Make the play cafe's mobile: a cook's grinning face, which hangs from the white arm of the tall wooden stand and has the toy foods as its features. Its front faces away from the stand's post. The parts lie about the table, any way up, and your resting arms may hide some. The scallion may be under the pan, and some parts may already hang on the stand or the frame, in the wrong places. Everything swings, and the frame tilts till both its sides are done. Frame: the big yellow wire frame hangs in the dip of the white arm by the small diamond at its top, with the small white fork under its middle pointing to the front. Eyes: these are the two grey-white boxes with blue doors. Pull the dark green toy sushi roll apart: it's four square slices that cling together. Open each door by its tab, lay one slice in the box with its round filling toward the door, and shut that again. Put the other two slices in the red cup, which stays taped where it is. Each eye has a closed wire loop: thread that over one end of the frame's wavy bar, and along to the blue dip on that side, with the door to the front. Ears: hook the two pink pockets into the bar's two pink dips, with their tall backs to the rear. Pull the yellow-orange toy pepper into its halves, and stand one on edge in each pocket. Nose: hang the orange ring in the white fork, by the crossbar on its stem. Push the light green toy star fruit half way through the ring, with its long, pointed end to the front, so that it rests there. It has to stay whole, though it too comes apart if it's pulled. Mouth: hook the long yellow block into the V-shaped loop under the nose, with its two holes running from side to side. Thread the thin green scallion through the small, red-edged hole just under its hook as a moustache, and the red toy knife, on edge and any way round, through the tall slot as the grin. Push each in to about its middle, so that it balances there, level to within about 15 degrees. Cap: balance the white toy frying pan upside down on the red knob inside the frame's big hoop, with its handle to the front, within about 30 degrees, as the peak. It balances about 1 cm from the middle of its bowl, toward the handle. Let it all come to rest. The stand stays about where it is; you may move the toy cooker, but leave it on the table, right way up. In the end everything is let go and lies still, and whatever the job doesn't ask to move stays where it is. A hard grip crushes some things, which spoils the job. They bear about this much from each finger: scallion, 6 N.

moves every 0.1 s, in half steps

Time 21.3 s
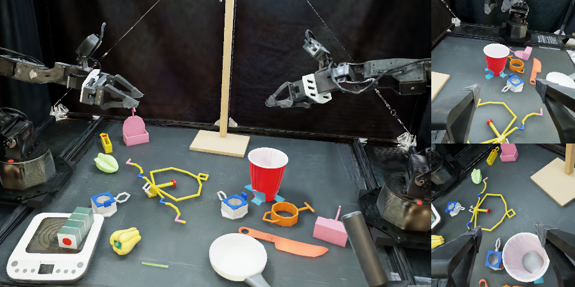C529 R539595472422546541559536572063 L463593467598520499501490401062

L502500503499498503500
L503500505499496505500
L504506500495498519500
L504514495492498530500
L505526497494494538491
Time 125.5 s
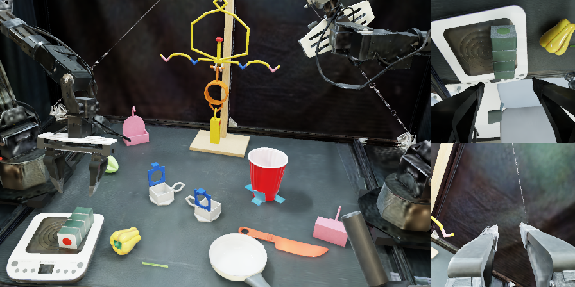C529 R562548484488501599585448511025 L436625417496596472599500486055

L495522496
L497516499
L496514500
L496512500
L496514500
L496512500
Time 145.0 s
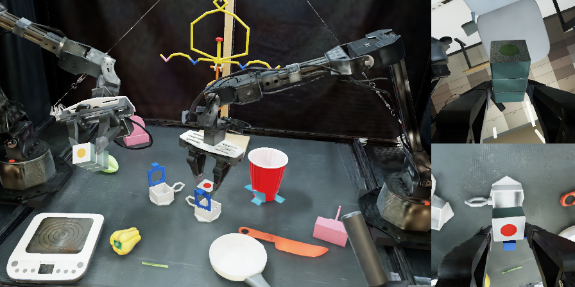C529 R503639446499600501583501444036 L444601417502547412594469486036

R504512502
R504508502
hold
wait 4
R500510500495500503490
R500518500491500505490
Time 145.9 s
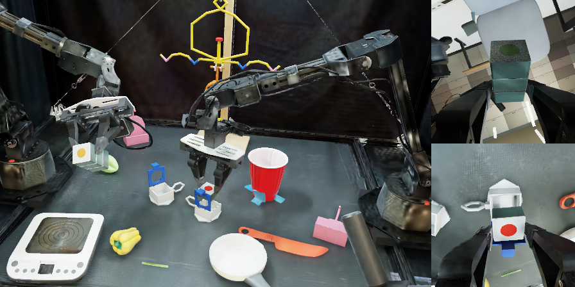C529 R503641446500600499583499444036 L444601417502547412594469486036

R499520503491500505490
R499514503493500504490
R500514500495500503490
R499516498493500504490
R500518500493500504490
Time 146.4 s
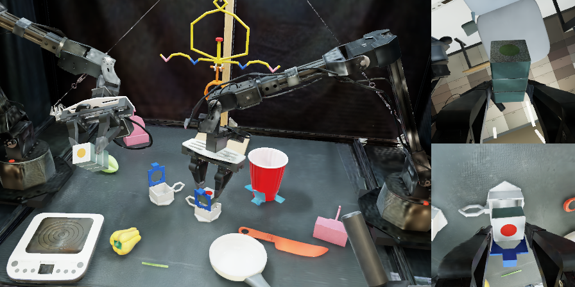C529 R503645446497600493583498444036 L444601417502547412594469486036

R500516500493500504490
R500510500
R500506500
hold
hold
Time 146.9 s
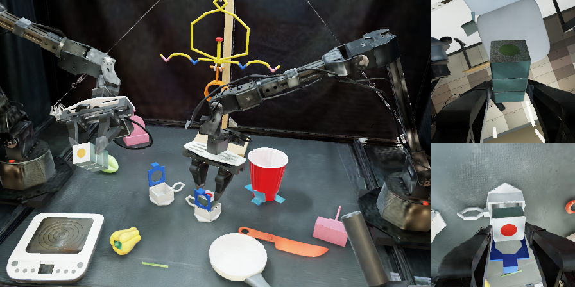C529 R503646446496600491582498443036 L444601417502547412594469486036

hold
R498506501
R500514500
R499516498
R499516498497500499490
R500516500
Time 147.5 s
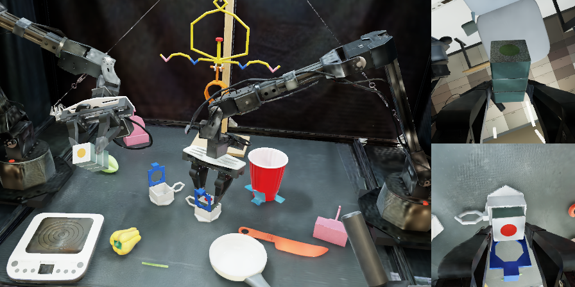C529 R503649446496599490583498444036 L444601417502547412594469486036

R500516500
R498510501
R499504498
hold
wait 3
R500500500500500500515
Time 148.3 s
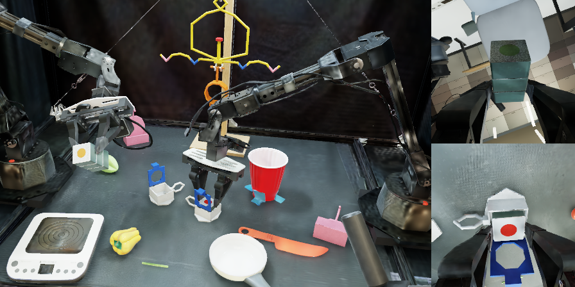C529 R503651446496599490583497444037 L444601417502547412594469486036

R500500500500500500515
R500500500500500500513
hold
hold
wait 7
R497470502
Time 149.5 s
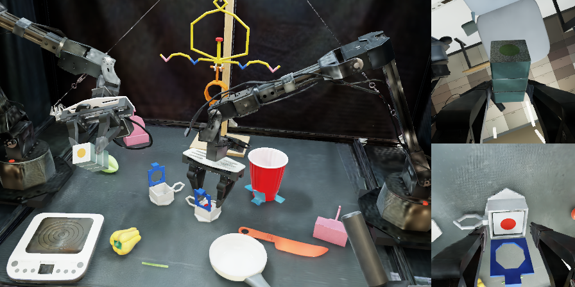C529 R504651446497599490583497444050 L444601417502547412594469486036

R492442502500498504500
R489418504501500506500
R484402505502500508500
R479406491507500500491
R474412478510500494491
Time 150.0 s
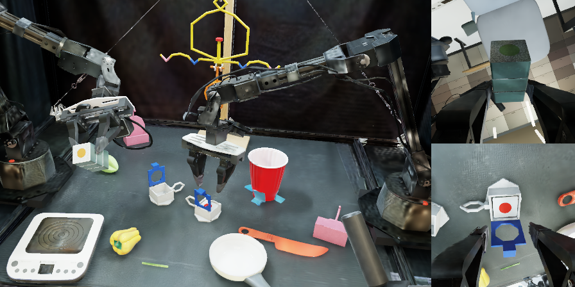C529 R503639446500600491582495443044 L444601417502547412594469486036

R473434465511500496487
R476462458511500498491
R477480465508500502495
R481484472506500503500
R483484480
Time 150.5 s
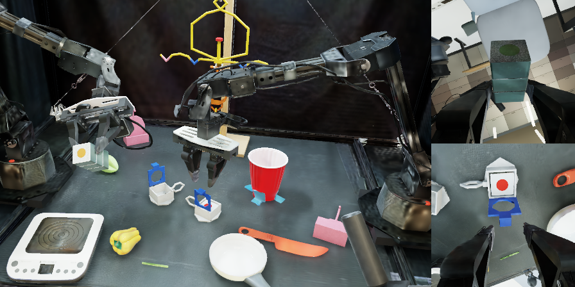C529 R500633440502600497582497443034 L444601417502547412594469486036

R484492484
R483498487505500504500
R484504488505500504500
R483502487505500504500
R486498487
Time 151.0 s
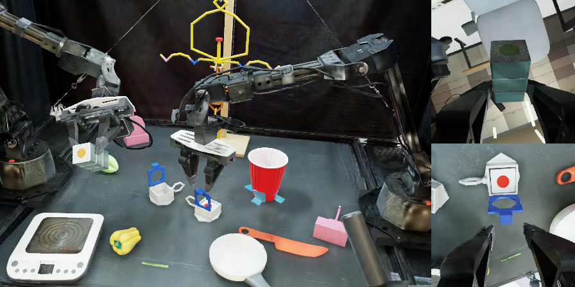C529 R499635439502600499582498442034 L444601417502547412594469486036

R488494491
R489490493
R488488495
R488488495
R490488494
R494492494
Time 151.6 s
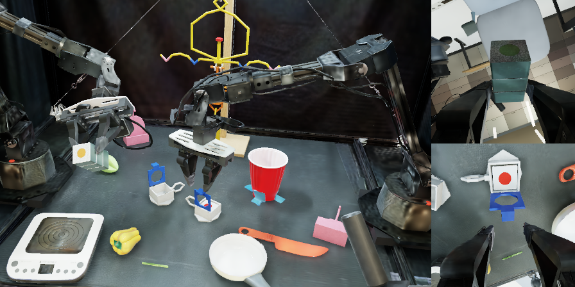C529 R498634438501600500582499442034 L444601417502547412594469486036

R495494496
R499496498
R498496501
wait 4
R503524501
R506546499502500499500
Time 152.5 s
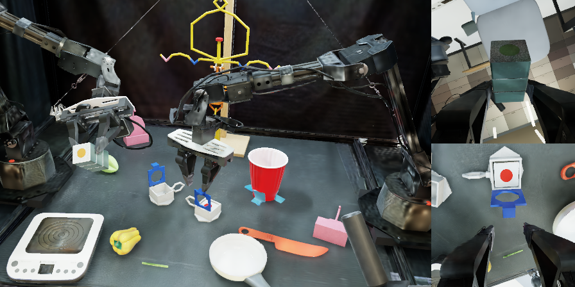C529 R497635438500600500582501442034 L444601417502547412594469486036

R508554498
R511552496501498495500
R512528505501500497500
R512514516
R515506521
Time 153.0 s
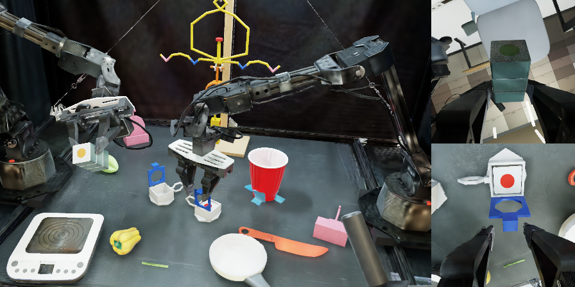C529 R497641438500600501582501442034 L444601417502547412594469486036

R516506523
R520504526
R522502529
R525502534
R528506540
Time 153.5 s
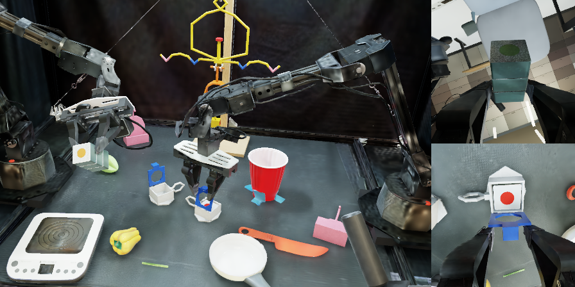C529 R500643442501600501582500442034 L444601417502547412594469486036

R527514538
R523518531
R518514522
R514512513
R514512508
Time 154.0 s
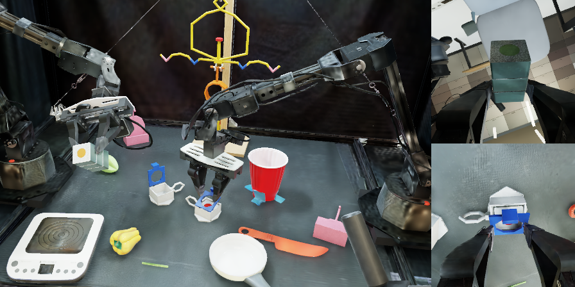C529 R503647447501600501582500442034 L444601417502547412594469486036

R513512506
R513512506501500497500
R511510507
R508514507499500498500
R503518505500500500500
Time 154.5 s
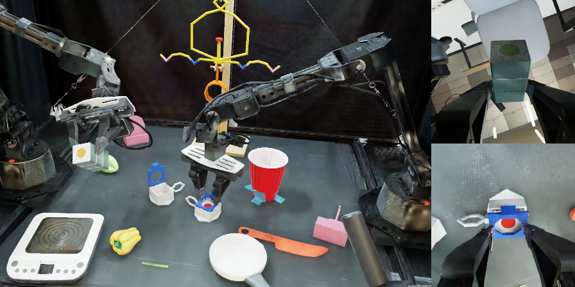C529 R503649447500600501582501442034 L444601417502547412594469486036

R505518504
R508516507
R512516505
R512514505
R512514505
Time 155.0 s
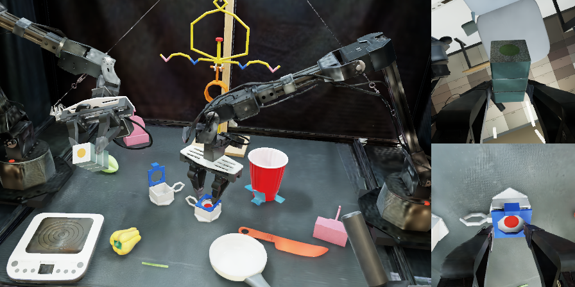C529 R503649447499600502582502442034 L444601417502547412594469486036

R512514505
R509510504
R506506503
R505504501
R504504502
R504504502
R504504502
R504504502
R504504502
R504504502
R504504502
R504504502
R504504502
R504504502
R499476503500500500500
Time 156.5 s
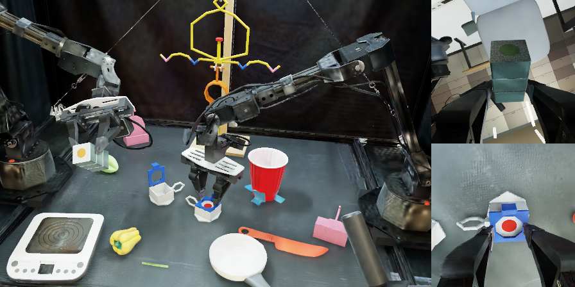C529 R504650447500600501582501442034 L444601417502547412594469486036

R495450503499500503500
R495432503
R487418501501500509500
R488428500500500507500
R493446500500500504500
